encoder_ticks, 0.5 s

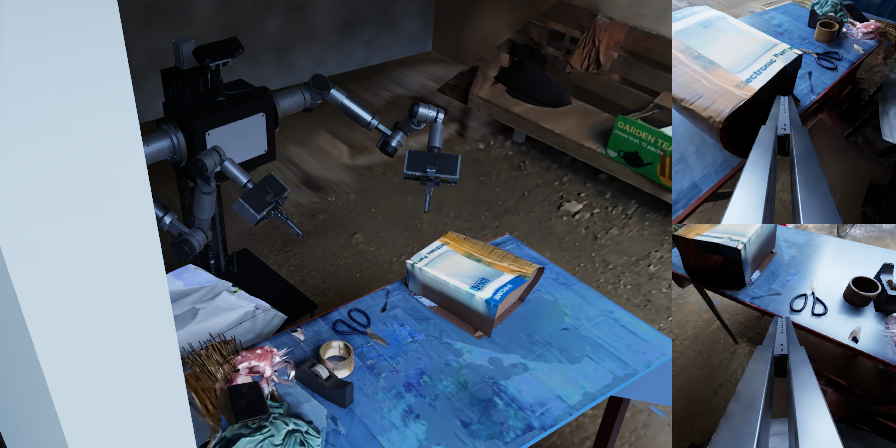R joints 146 -111 -101 -107 -4 110 -1, 570 -77 181, 77 29 -56, 35 -94 0, 0. L joints -141 -60 115 -90 -70 72 21, 713 285 177, 52 -66 -55, -78 -62 1, 0. Torso joints 488. Base. Camera 1812 -998 1264, -63 54 -56, 65 76 0
3712,786,897,825,2006,3304,2033,0,441,1360,3355,1024,1251,2873,2284,0,488,0,0,2048

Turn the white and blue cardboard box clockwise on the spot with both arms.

3712,785,897,825,2006,3304,2033,0,441,1360,3355,1024,1251,2873,2283,0,488,24,7,2054
